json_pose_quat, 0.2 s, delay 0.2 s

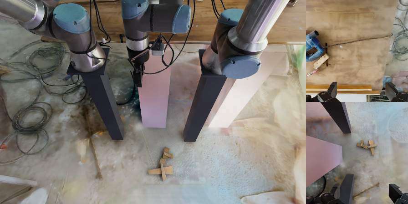R -113 49 16, 0 0 -100, -100 6 0, 88. L 375 350 406, 45 0 -89, 0 100 0, 88. Camera -616 -16 607, 55 2 -84, 3 -100 0
{"right": {"position": [-0.113, 0.049, 0.016], "rotation": [0.001, -0.686, 0.727, 0.000], "gripper": 0.088}, "left": {"position": [0.375, 0.350, 0.406], "rotation": [0.234, -0.001, 0.972, 0.002], "gripper": 0.088}}

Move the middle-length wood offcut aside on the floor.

{"right": {"position": [-0.223, -0.035, -0.019], "rotation": [0.001, -0.738, 0.675, 0.000]}}
